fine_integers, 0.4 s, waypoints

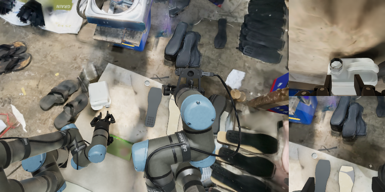R 373 -358 431, 49 2 -87, 2 -100 -1, 88. L 271 31 86, 68 20 -71, -28 96 0, 38. Camera 162 -265 1111, 23 7 -97, 11 -99 -4
37322,-35829,43082,-30269,-274,-7896,8753,27084,3141,8631,-3285,23422,1406,3817

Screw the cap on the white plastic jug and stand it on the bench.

37322,-35828,43083,-30269,-274,-7897,8754,30877,2695,3402,-3621,23360,1454,3818
